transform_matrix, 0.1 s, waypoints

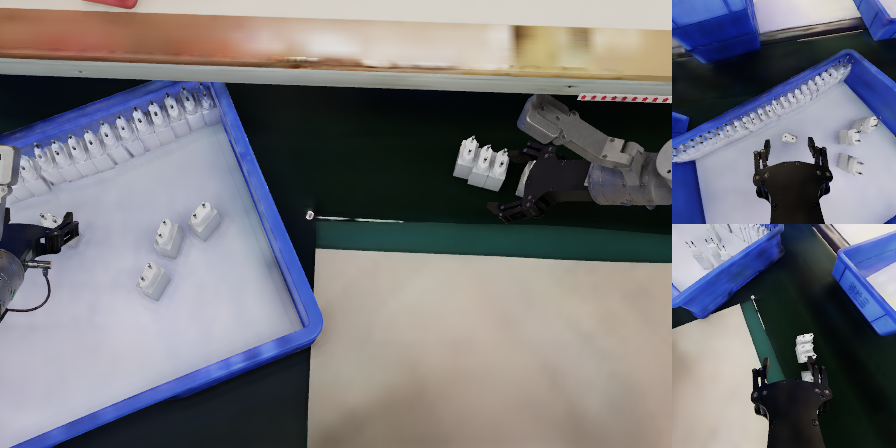R 515 -192 110, 25 63 -74, 93 -37 -1, 70. L 435 401 129, 67 6 -74, -1 -100 -9, 70. Camera 120 17 1102, 32 1 -95, 3 -100 0
right matrix: 0.278 0.929 0.245 0.515 0.686 -0.370 0.626 -0.192 0.673 -0.006 -0.740 0.110; gripper: 0.070
left matrix: 0.741 -0.014 0.671 0.435 -0.072 -0.996 0.059 0.401 0.667 -0.092 -0.739 0.129; gripper: 0.070

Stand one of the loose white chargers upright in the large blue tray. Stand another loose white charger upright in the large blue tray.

right matrix: 0.317 0.901 0.297 0.528 0.672 -0.434 0.600 -0.233 0.669 0.009 -0.743 0.108; gripper: 0.071
left matrix: 0.744 -0.014 0.668 0.435 -0.073 -0.996 0.060 0.401 0.665 -0.093 -0.741 0.129; gripper: 0.071
